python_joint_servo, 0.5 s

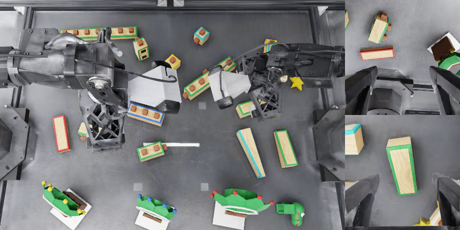R joints -20 -4 38 -2 56 -33, 104 -194 84, 0 -1 -100, 97 25 -1, 56. L joints 1 3 -4 -4 100 -8, -5 124 249, -8 18 -98, -99 -16 5, 56. Camera -156 -1 806, 29 0 -96, 0 -100 0
right.servo_j([-0.356, -0.065, 0.659, -0.031, 0.980, -0.584])
right.gripper.move(0.056)
left.servo_j([0.021, 0.055, -0.062, -0.067, 1.753, -0.138])
left.gripper.move(0.056)

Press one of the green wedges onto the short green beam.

right.servo_j([-0.333, -0.058, 0.670, -0.024, 0.964, -0.670])
right.gripper.move(0.057)
left.gripper.move(0.057)
